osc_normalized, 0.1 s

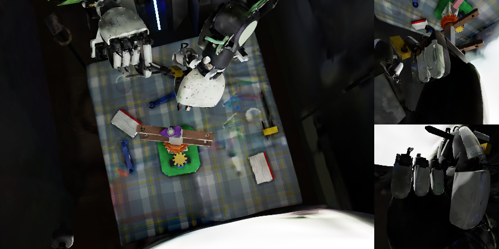R 358 -74 230, 57 60 -57, -60 -17 -78, 0, tips 40 86 67, 40 59 73, 22 77 8, 37 76 -6, 51 75 -20. L 363 -3 217, -53 -68 -50, 78 -17 -60, 22, tips 45 -93 67, 42 -43 69, 27 -70 9, 41 -69 -5, 55 -66 -17. Camera 666 -52 1104, -19 5 -98, 23 97 0

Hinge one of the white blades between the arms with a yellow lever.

[0.000, 0.000, 0.000, 0.000, 0.000, 0.000, 1.00, 0.000, 0.000, 0.000, 0.000, 0.000, 0.000, 0.000, 0.000, 0.000, 0.000, 0.000, 0.000, 0.000, 0.000, 0.000, 0.000, 0.000, 0.000, 0.000, 0.000, 0.000, 0.74, 0.000, 0.011, -0.003, 0.000, -0.007, -0.002, 0.000, 0.000, 0.000, 0.000, 0.000, 0.000, 0.000, 0.000, 0.000]
